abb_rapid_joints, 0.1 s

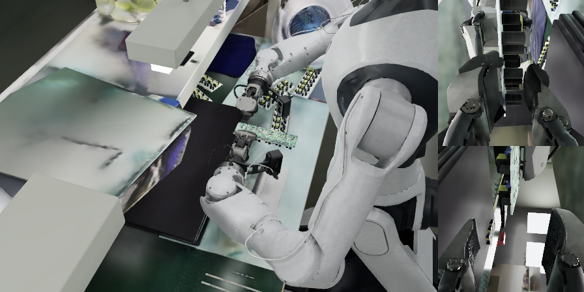R joints -59 -39 37 -89 -134 17 -55, 337 -64 169, 0 100 -8, -1 8 100, 54. L joints 67 -50 -40 -91 144 17 49, 306 10 161, 1 -100 -8, 0 8 -100, 16. Camera 90 878 1044, 23 -66 -72, -94 -33 0
T_ROB_R: MoveAbsJ [-59.3,-39.3,37.1,-89.1,-134.4,17.0,-55.5], vmax, fine, tool0;
T_ROB_R: g_MoveTo 53.8;
T_ROB_L: MoveAbsJ [66.9,-49.7,-40.3,-91.4,144.3,17.0,49.4], vmax, fine, tool0;
T_ROB_L: g_MoveTo 16.3;

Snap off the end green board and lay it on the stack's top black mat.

T_ROB_R: MoveAbsJ [-59.9,-41.2,36.8,-86.9,-133.6,18.8,-56.4], vmax, fine, tool0;
T_ROB_R: g_MoveTo 54.0;
T_ROB_L: MoveAbsJ [67.2,-51.3,-40.2,-88.9,142.9,19.5,50.9], vmax, fine, tool0;
T_ROB_L: g_MoveTo 0.0;
